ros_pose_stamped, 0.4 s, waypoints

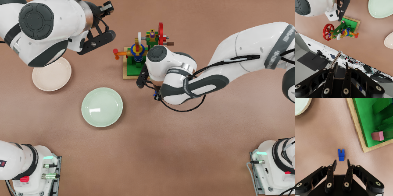R 302 -53 35, -4 -10 -99, 93 -37 0, 44. L 449 163 430, 65 -18 -73, -18 91 -38, 32. Camera -66 13 1039, 33 1 -94, -2 -100 -2
right_pose: {position: {x: 0.3018, y: -0.0527, z: 0.0350}, orientation: {x: 0.828, y: 0.559, z: -0.047, w: 0.031}}
right_gripper: {position: 0.0439}
left_pose: {position: {x: 0.4492, y: 0.1632, z: 0.4296}, orientation: {x: -0.152, y: 0.919, z: -0.155, w: 0.330}}
left_gripper: {position: 0.0315}

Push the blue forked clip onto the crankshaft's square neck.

right_pose: {position: {x: 0.3001, y: -0.0511, z: 0.0175}, orientation: {x: 0.829, y: 0.557, z: -0.047, w: 0.029}}
right_gripper: {position: 0.0434}
left_pose: {position: {x: 0.4490, y: 0.1629, z: 0.4297}, orientation: {x: -0.152, y: 0.919, z: -0.154, w: 0.330}}
left_gripper: {position: 0.0316}
